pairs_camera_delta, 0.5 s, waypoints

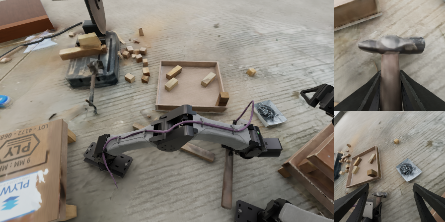R 477 -40 515, -6 -33 94, 90 40 19, 79. L 282 124 708, 11 -3 99, 95 29 -9, 30. Camera 701, 1 -57 -82

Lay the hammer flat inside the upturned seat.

R: position x=+0 y=+0 z=+1 rotation rx=-0.3 ry=-0.1 rz=-0.5 grip=-1 | L: position x=-9 y=-73 z=-71 rotation rx=+1.9 ry=+4.3 rz=-3.1 grip=-30
